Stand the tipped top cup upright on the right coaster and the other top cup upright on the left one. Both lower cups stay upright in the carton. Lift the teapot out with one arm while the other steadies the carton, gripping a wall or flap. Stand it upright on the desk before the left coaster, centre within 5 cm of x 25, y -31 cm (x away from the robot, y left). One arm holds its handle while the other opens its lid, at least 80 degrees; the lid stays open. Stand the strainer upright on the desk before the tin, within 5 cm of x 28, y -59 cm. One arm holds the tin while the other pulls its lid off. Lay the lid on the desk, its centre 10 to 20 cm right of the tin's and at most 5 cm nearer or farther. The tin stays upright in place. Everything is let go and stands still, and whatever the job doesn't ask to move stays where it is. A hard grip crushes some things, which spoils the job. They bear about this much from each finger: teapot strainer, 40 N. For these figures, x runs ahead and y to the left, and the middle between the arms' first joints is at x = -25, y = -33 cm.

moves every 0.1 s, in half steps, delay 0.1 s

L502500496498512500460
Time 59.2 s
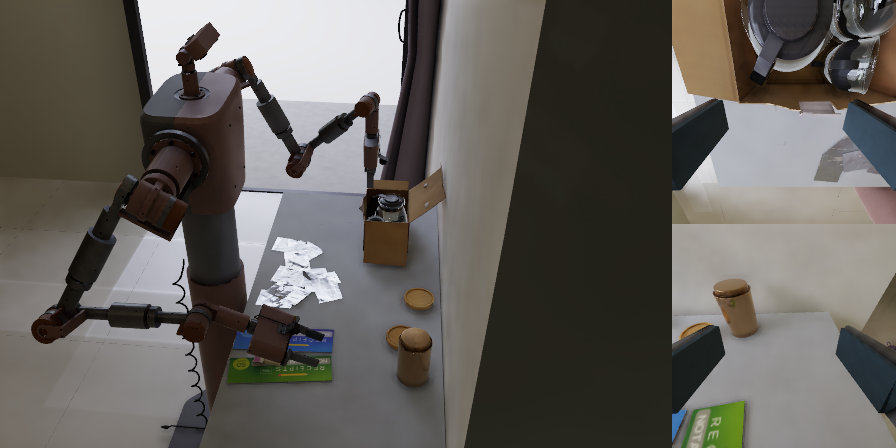C534 R490792540593535490488503401078e337768546 L531791743501600499490499400078e471772757

L501504492498524500460
L503506488496536498476
L504506483496548498491
L504506483496552498500
L504506483494552499500
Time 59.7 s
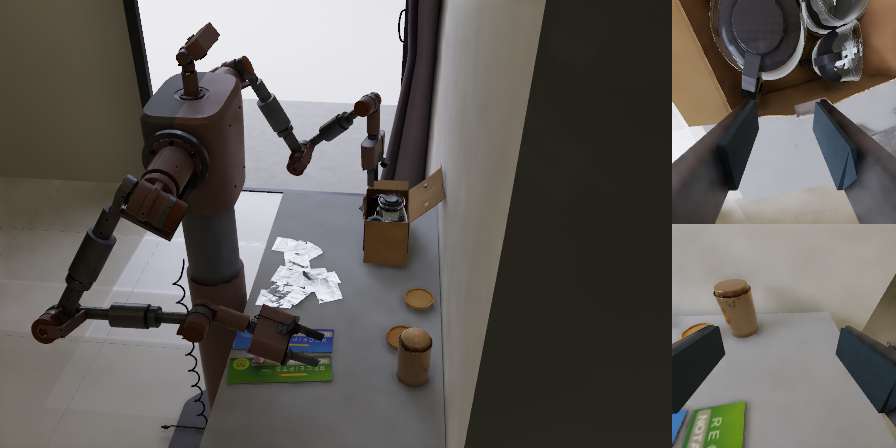C534 R490792540593535490488503401078e337768546 L532792739502600494455495411036e472771762

L506506483494552499500
L506506483496552498500
L506506483496554500500
L504508483494554501500
L506506483494552499500
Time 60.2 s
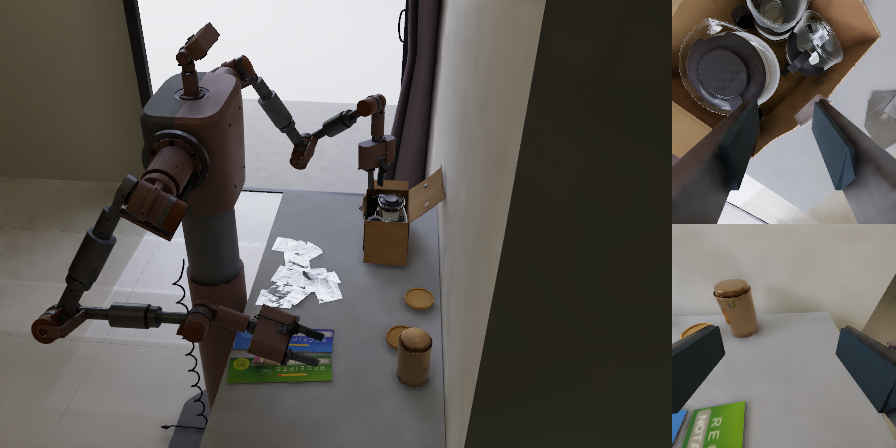C534 R490792540593535490488503401078e337768546 L534793734499599488420492440035e475768768

L506506483496552498500
L506506483496552498500
L506506483494552499500
L504508483494550499500
L504506485496548500500
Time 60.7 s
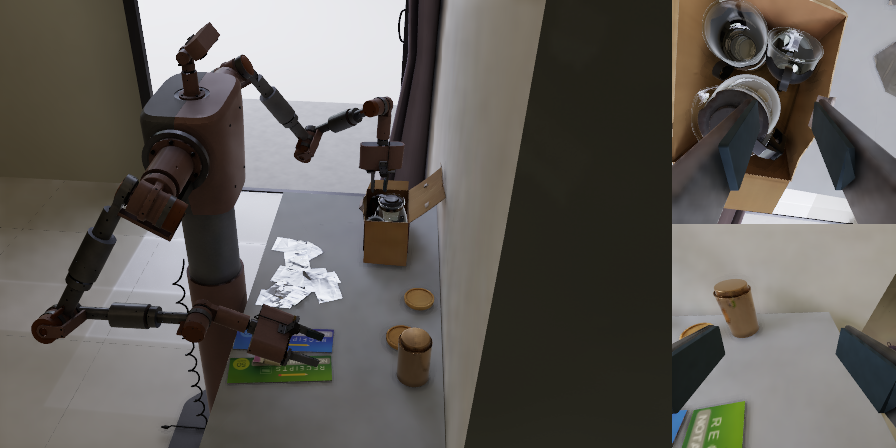C534 R490792540593535490488503401078e337768546 L537794729494598483401493492035e479762773

L503506490498534500500
L503504492498522500500
L498504496500512500500
hold
L498502502
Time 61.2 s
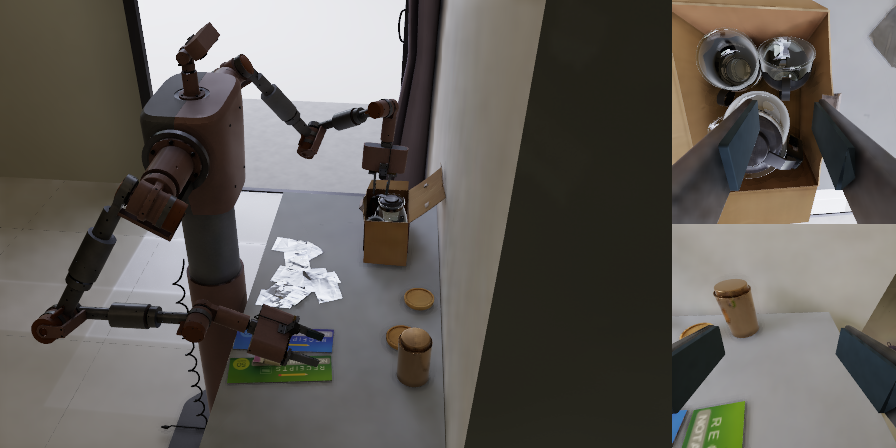C534 R490792540593535490488503401078e337768546 L537794727491598483401493511035e481760774

L498502502
L496504500
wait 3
L498518498
L495536494
L493556491500502500500
L491568489
L489566489
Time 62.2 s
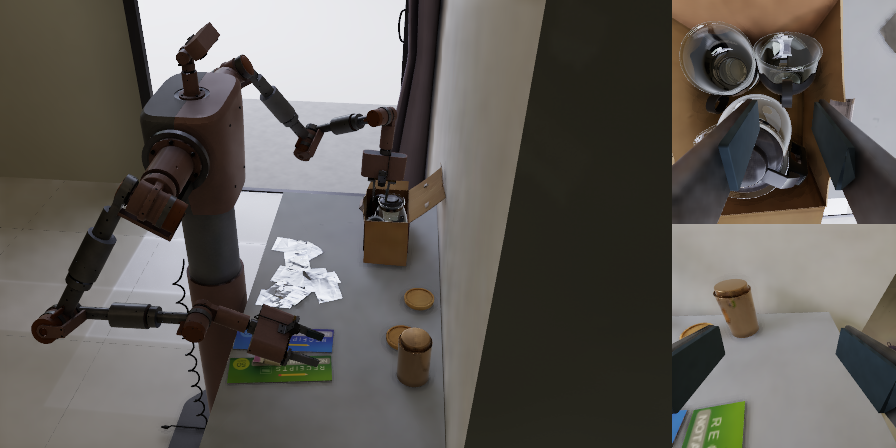C534 R490792540593535490488503401078e337768546 L537802726492598484401494512035e478763774

L491556491
L495540494
L496528496
L498514498
L498504498
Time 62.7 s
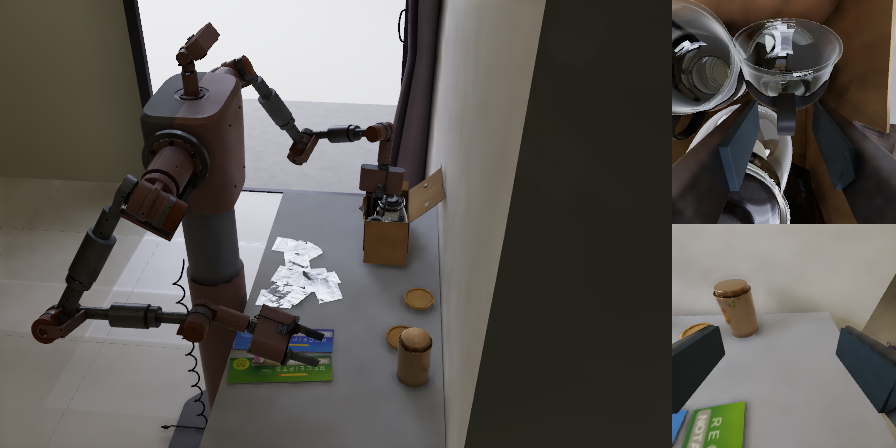C534 R490792540593535490488503401078e337768546 L535813724491598484401493512035e474766774

hold
hold
L500500500500502502465
L500500500500502502465
L500502500500500500486
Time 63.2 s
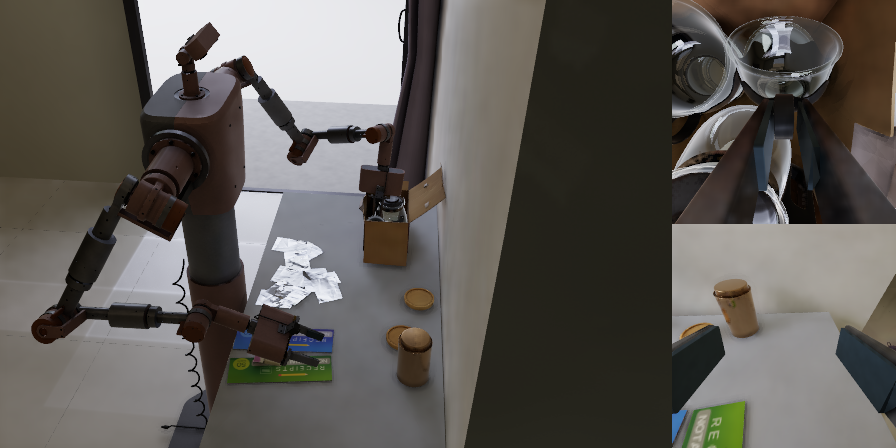C534 R490792540593535490488503401078e337768546 L535814724491598484401493512012e474766774

L500500500500500500491
L500500500500500500491
L500500500500500500491
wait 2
L500480500
L500460500
L502434500
L502418500
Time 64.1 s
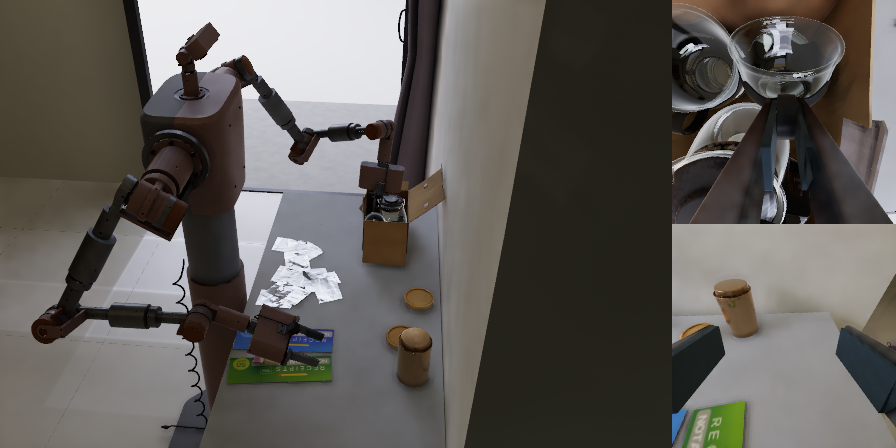C534 R490792540593535490488503401078e337768546 L535809724490598485401492512010e476765773

L502414498
L502418498
L502438498
L504454498
L502476500
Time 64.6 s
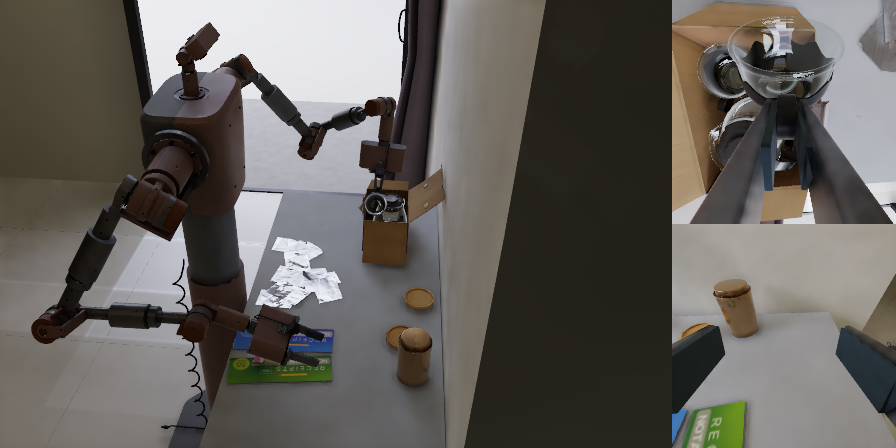C534 R490792540593535490488503401078e338769546 L535790724490598484401492513010e482760772

L500492500
hold
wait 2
R517500504505508506500 L501500474494494499491
R535500506509516513500 L503500449485490496491
R560494512516528518500 L503500413475482493491
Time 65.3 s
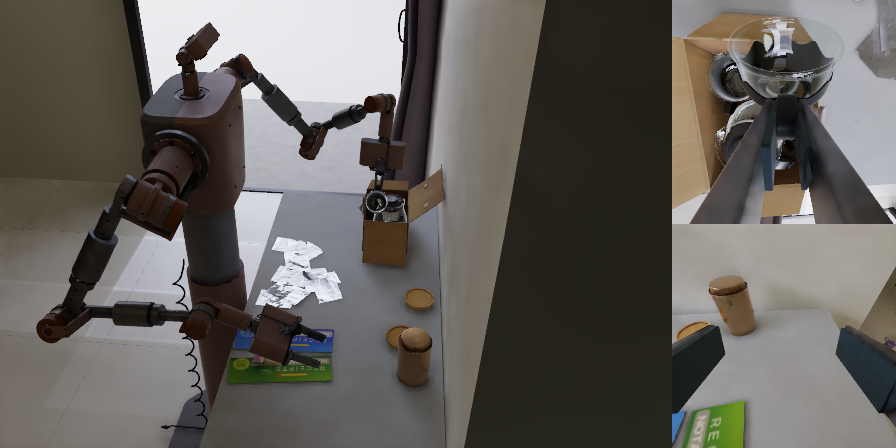C534 R492793540591539487484504401078e343772553 L535788720492598481401494510010e482760769

R576492516518536522500 L502500389469476491491
R584492519521538524500 L501500375467476491491
R593488524523538524500e714524622 L502500369465474490491
R591488523523540526500e711506572 L502508369467476489491
R591488523519538526500 L501516373469478493491
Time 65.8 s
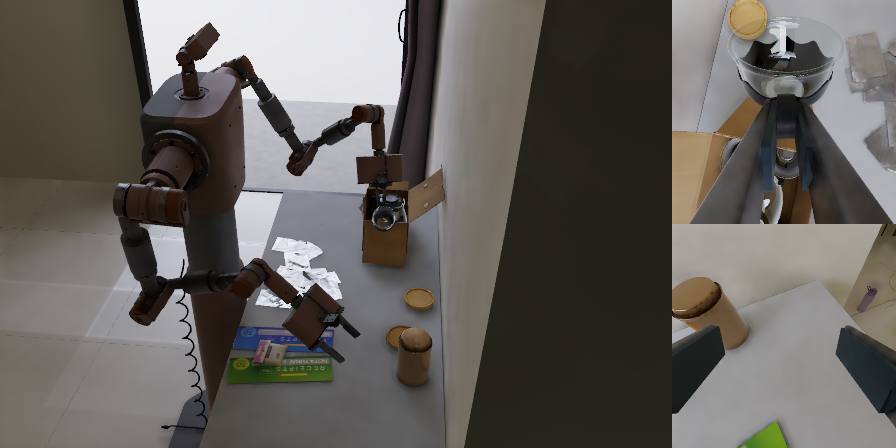C534 R510794543571563468451512414078e386783587 L537788691508588454401502488010e474771756

R591490525519536526500 L503530377473480495491
R593490522521536528500e692468474 L503538379477482494491e452530463
R593488522519536528500e686450468 L502550383481486496491e461522478
R590488519517536528500 L503556391483490496491
R591494521517532526500 L505558393485490496491
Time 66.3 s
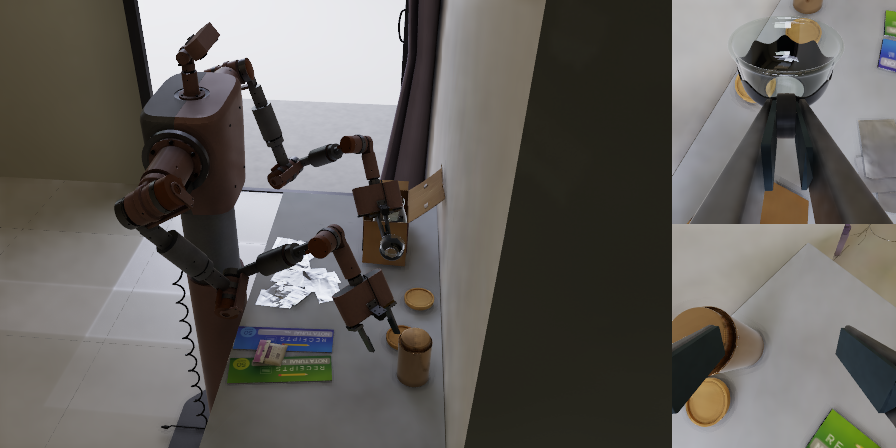C534 R532794549539584463421510440078e434776588 L539796660522575438405503470010e462779744

R589502521516528522500e633418460 L505558393485488496491e479508474
R576512518512520517500e599436447 L505556391486488497491e490504481
R568514511507512513500 L503558391485490496491
R553512508505510508500 L505558395485490496491
R541514510505508508500 L503556393486490497491e495494456
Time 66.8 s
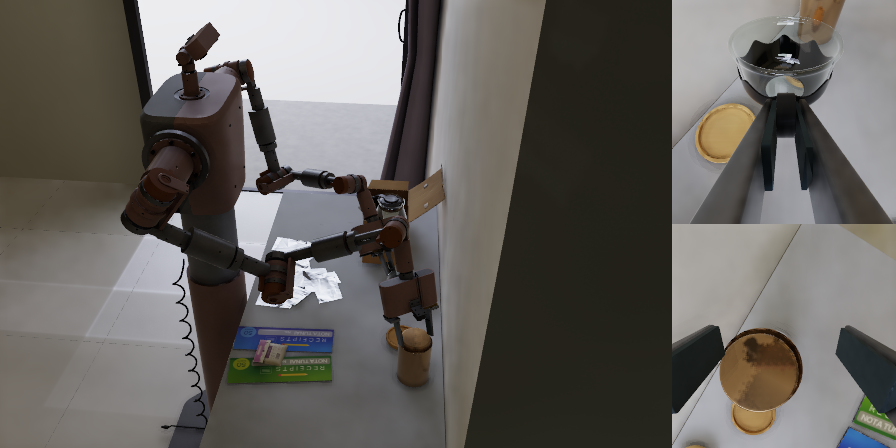C534 R552797554517593467409502459078e463758581 L542811632532565431409502459010e455781733

R523506506e528482461 L505558393486488497491e508488459
R506500499e510504461 L503560395487490495491
R501498494 L502556423492494497491
L498558448494496499491e524482481
L502550478e531488505
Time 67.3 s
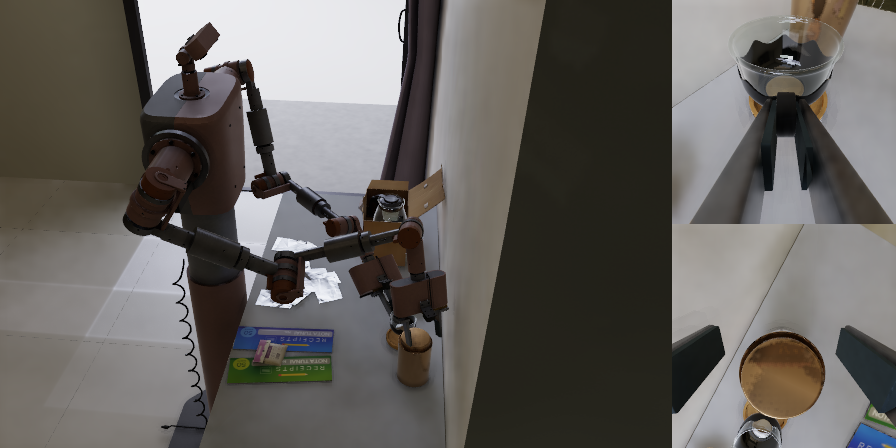C534 R556798555513594469408500461078e468754575 L543825607540556427413498451010e454778721

Re499506476 L500542496
Re501506476 L500520500
L500506500
L498504502
L498504502
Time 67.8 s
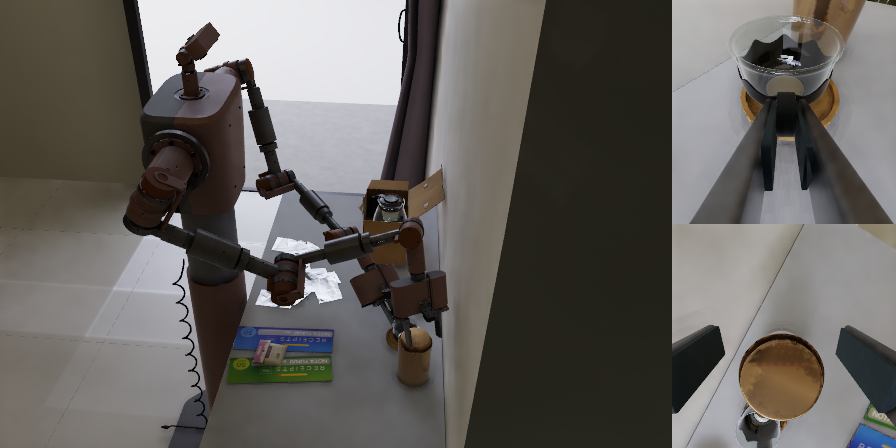C534 R556798554513594468408500462078e468754573 L544830605541554427413499451010e458777721

hold
hold
hold
hold
hold
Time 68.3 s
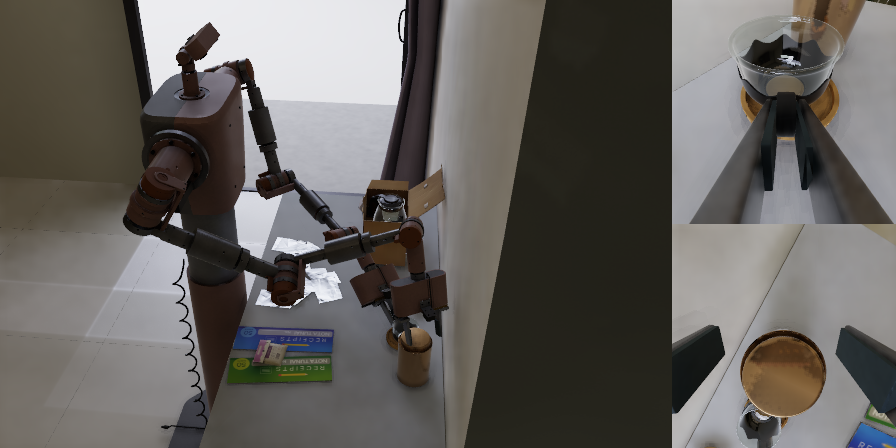C534 R556798555514594469408500461078e469754572 L544830605541554427413499451010e458777721

hold
L500500500500500500540
L500500500500500500540
L500500500500500500535
L502496498500500500512
hold
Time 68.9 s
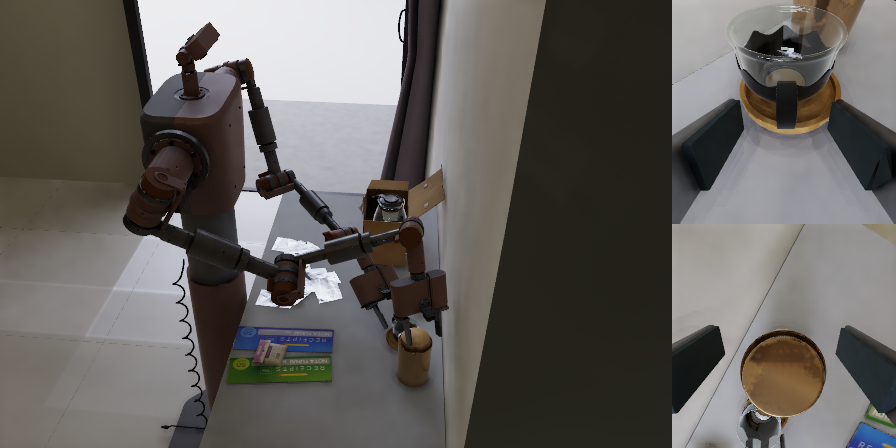C534 R556798555514594469408500461078e469754572 L543832606541555427413499451059e458777721

hold
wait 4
L495480509
L492460515
L494440497493504495500
L493430477485506492500e528496533
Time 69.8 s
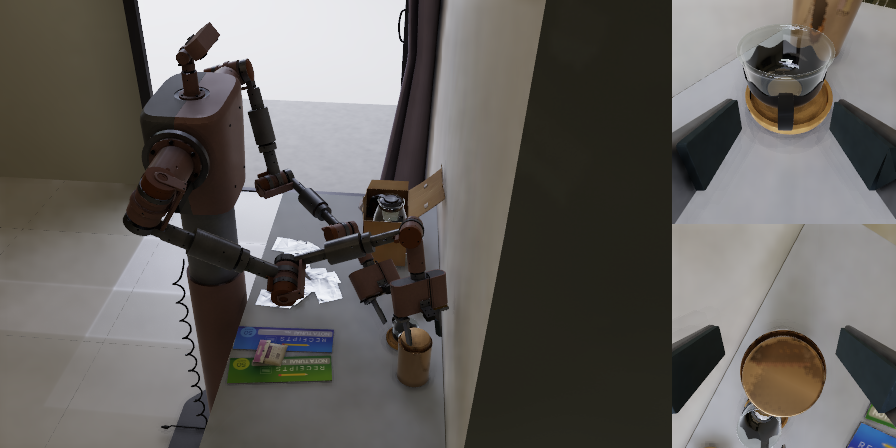C534 R556798555514594469408500461078e469754572 L542826607541554427413499451060e458777723

L498430444477510488500e546482517
L502436419474514483500
L507444415474512487500
L507450419479510488500
L512470438487506491500
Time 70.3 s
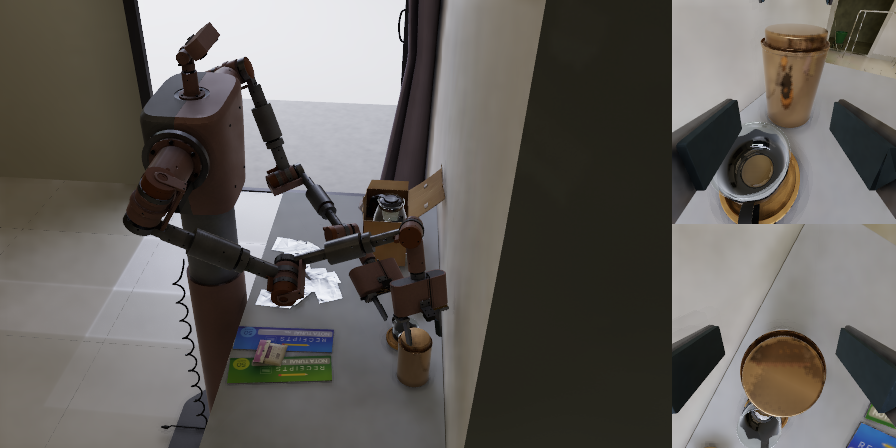C534 R556798555514594469408500461078e469754572 L543808588538531413409499460060e468771722

L513490456496504496500
L508498479
L504502496
hold
hold
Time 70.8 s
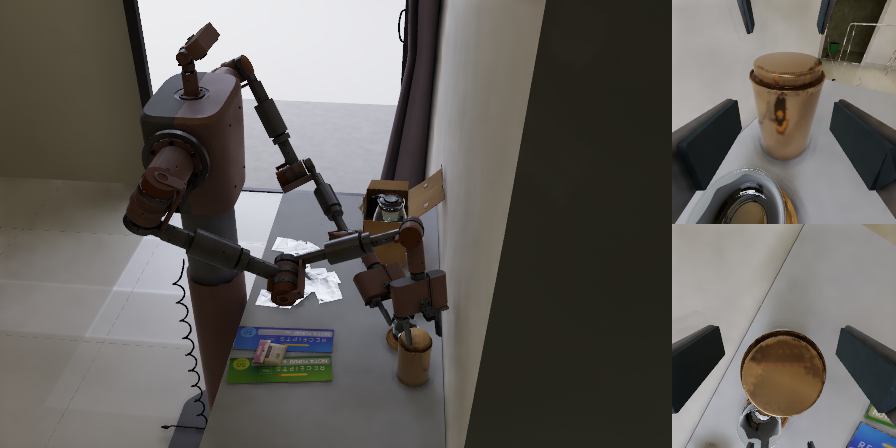C534 R556798555514594469408500461078e468754572 L545806583537528412408500461060e476763717

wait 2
R498520500 L501500494
R496540500502500500500 L503500488
R491540507510500503500 L503502486
R490532515515500506500e502504478 L503502488
R490520521521500510500e509494473 L501500494
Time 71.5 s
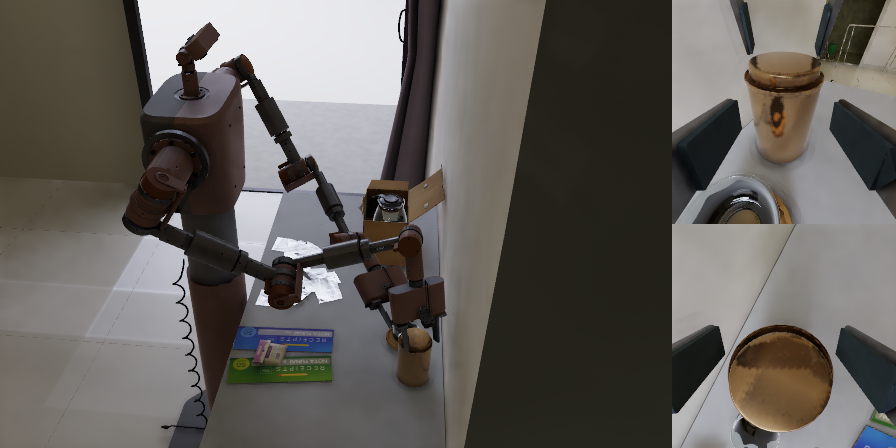C534 R555804557512596473408501461078e467756571 L545807581536528411407499462060e478760715

R488508523523498512500 L502500496
R489502525525500509500
R489502525525500509500
R490502523521500510500
R492502521519500508500
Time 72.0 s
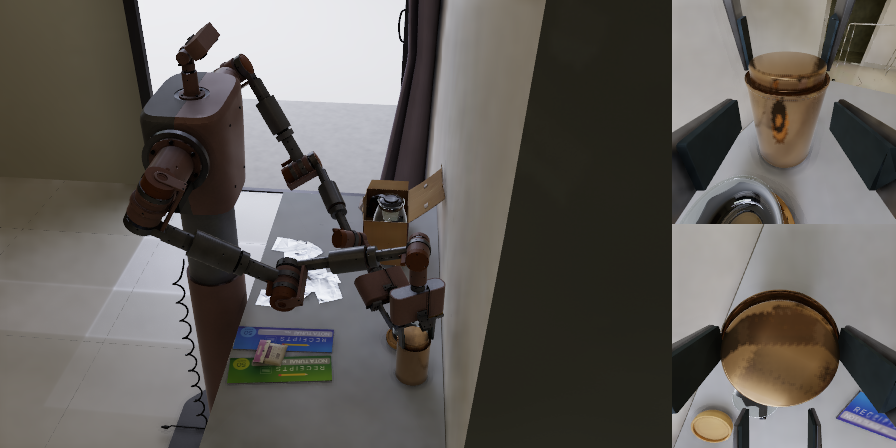C534 R552807563502600495408500461078e470753567 L545807580537528411408500462060e480757715

R495500511511500505500e506496481
Re502500484
hold
hold
hold
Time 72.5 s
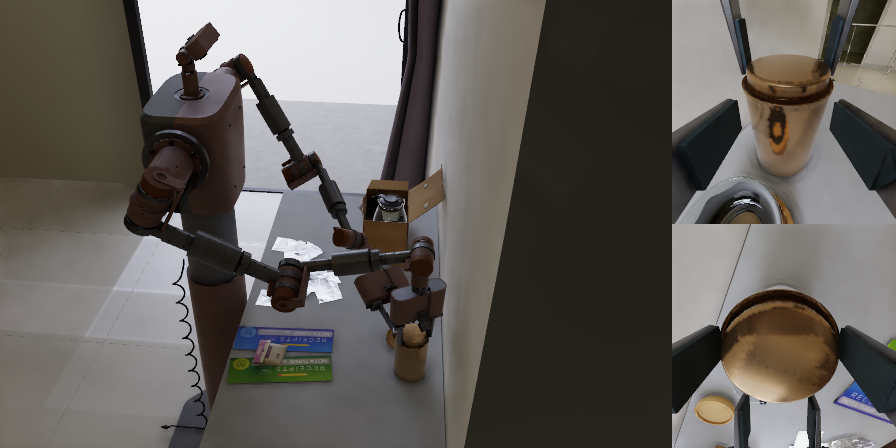C534 R551807565500600500408500461078e471752565 L545807580537528411408499461060e480757715

hold
hold
R500500500500500500489 L500498500500500500495
R500500500500500500489 L500498500500500500495
R500502500500500500491 L500498500500500500495
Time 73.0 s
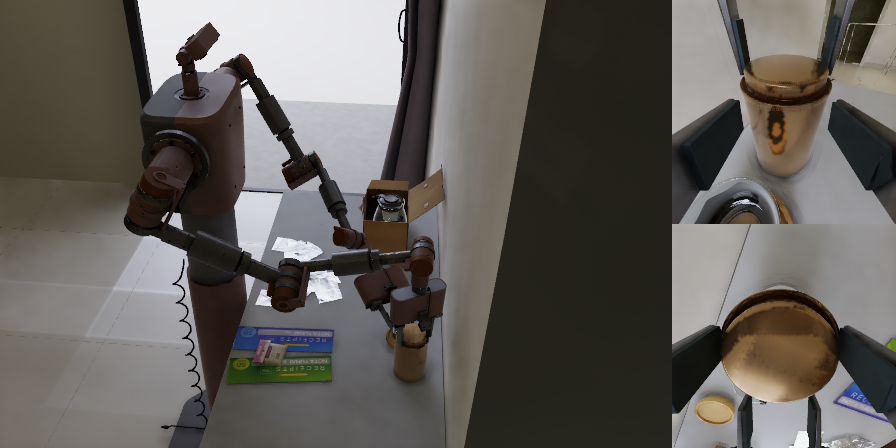C534 R551807565500600500408500461077e471752565 L545807580537528411408500462057e481757715

R500500500500500500491 L500498500500500500495
R499498506496500496491 L500498500500500500495
R497496512489500495490
R496494517487500495490e490514505
R496494519487500495490e490514503
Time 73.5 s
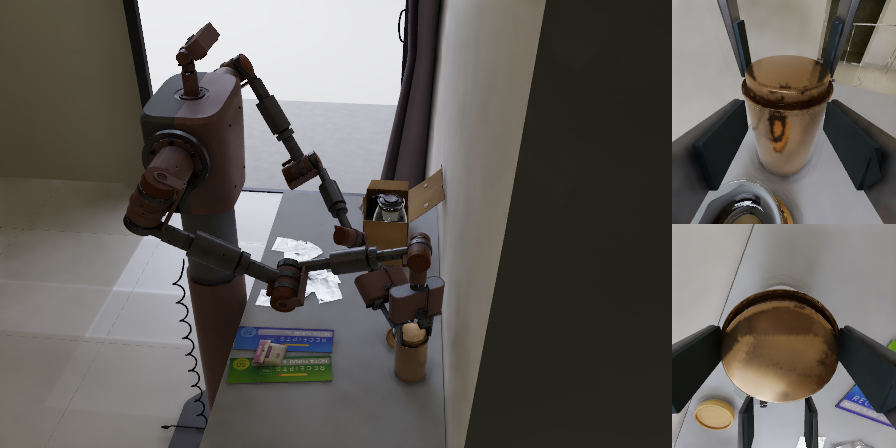C534 R551806566502600496408501462077e470753566 L545806580537528411408500462051e481757715

R497496512489498495490
R497498510491498495490
R499498506494500499490
hold
hold
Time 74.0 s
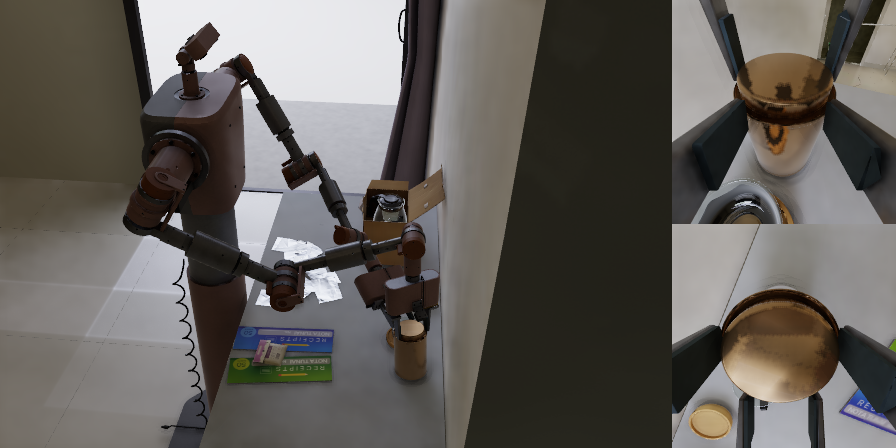C534 R550805569506599488408501462077e468755568 L545806580537528411408500462051e480757715

hold
hold
L500500500500500500495
L500498500500500500495
L500500500500500500495
L500500500500500500495
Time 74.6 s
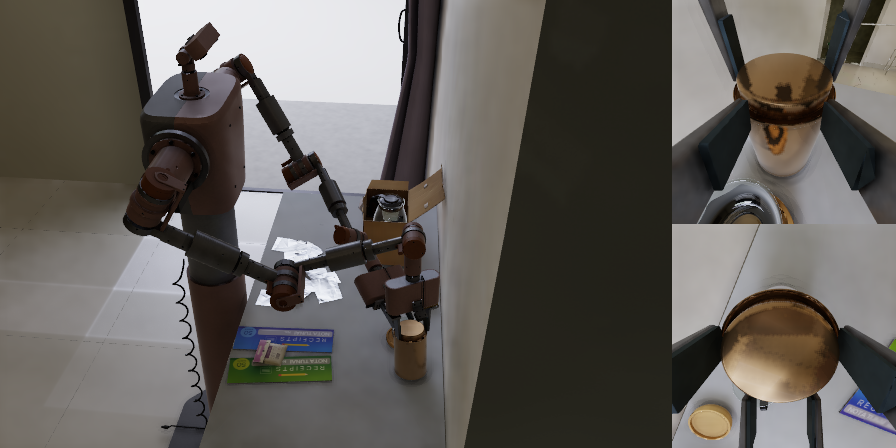C534 R550805569505599488408500462077e469755567 L545806580536528411408500462045e480757715

Re501502488 L500500500500500500495
Re501502488 L500500500500500500495
L500504502500500500495
L500506502500500500495
R500494500 L498508500500500500495
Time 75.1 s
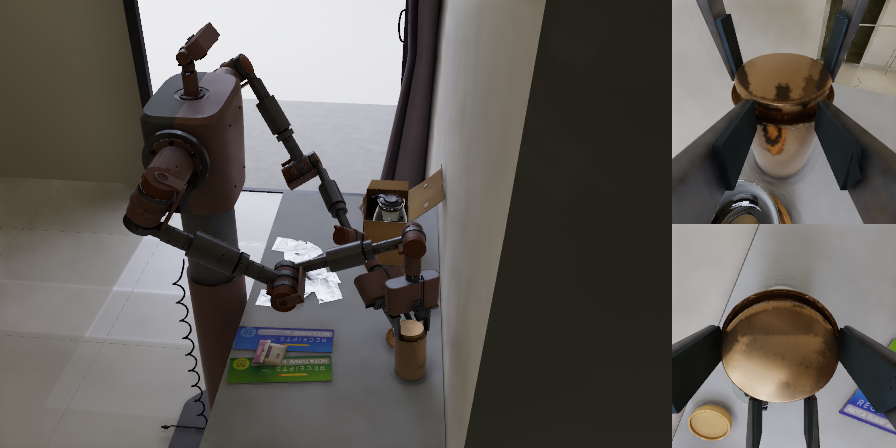C534 R550805569505599488408500462077e469755566 L545806580536528411408499462038e480757715

R500486500 L498510502500500500495
R502482500 L500506502500500500495
R502478500e506494483 L500502502500500500495
R500472502e508494481 L500502500500500500495
R500466500 L500500498500500500495
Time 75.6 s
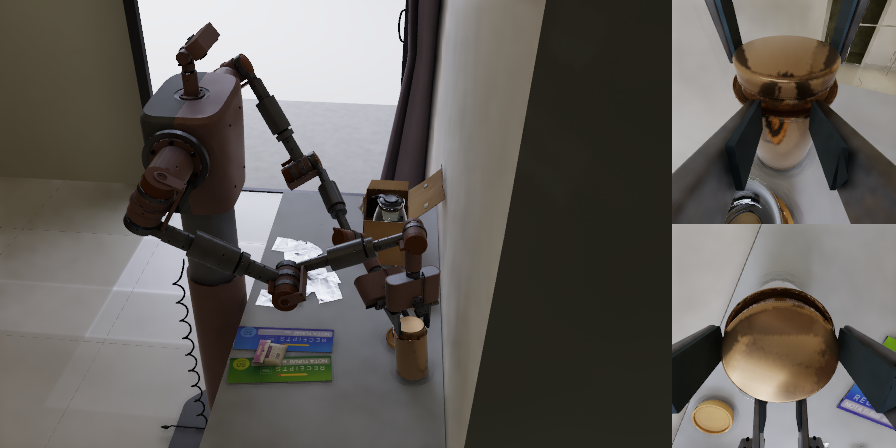C534 R550801569505599488408500462077e470754565 L545807581537528411408500461030e480758715

R500464502 L500500500500500500495
R500462504 L500500500500500500495
R500478502 L500500500500500500495
R500492502
hold
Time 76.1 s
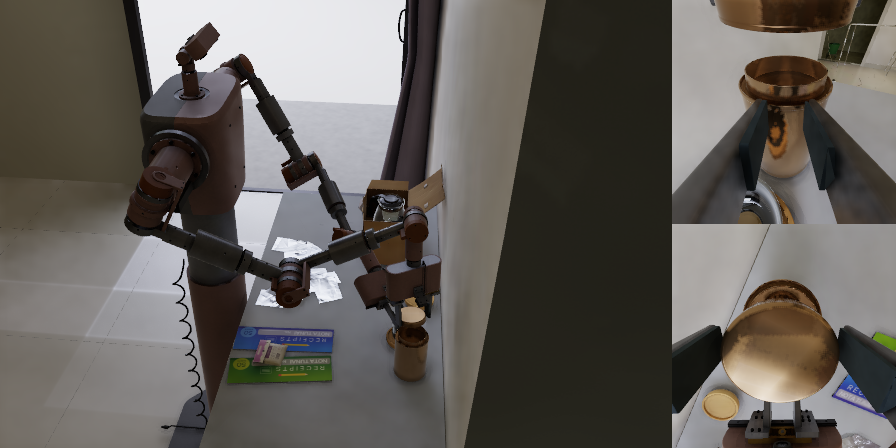C534 R550794569505599488408500462077e472751564 L545807581537528411408500461023e480758715

hold
hold
hold
hold
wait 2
R497502476502500500490 L500500500500500500507
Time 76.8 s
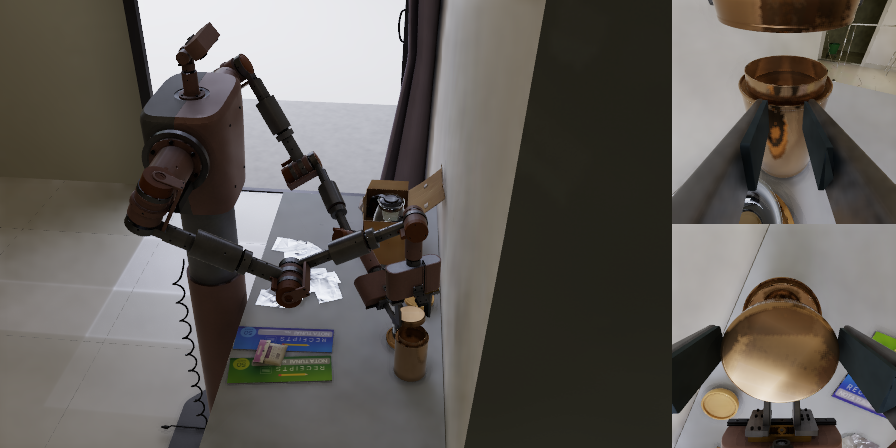C534 R550794570505599488408500461077e472751564 L545807581537528411408500461023e479759715

R495504454504500502490 L500500500500500500507
R494504426506500501490 L490494523
R493504410506500503490 L483486544
R492506404506502503490 L480484579504500504500
R492506402506502503490 L481480603510502503500e453560589
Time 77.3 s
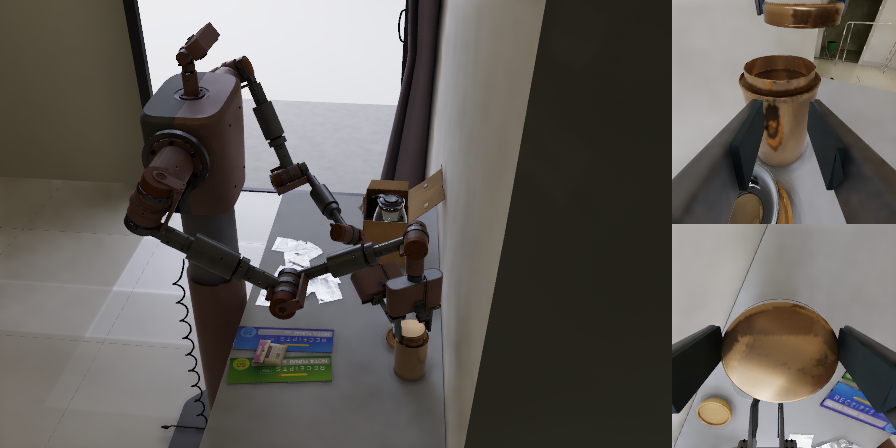C534 R548794554504600492408500460077e471753555 L542806586535529411407500463029e470768720

R492508402508502503490 L485478620518508502500e498532611
R491512400508502503490 L494484631528514499500
R493532412506502503490 L498482635530514501500
R492552422506502503490 L498480633530514501500
R493574449 L498480633532514503500
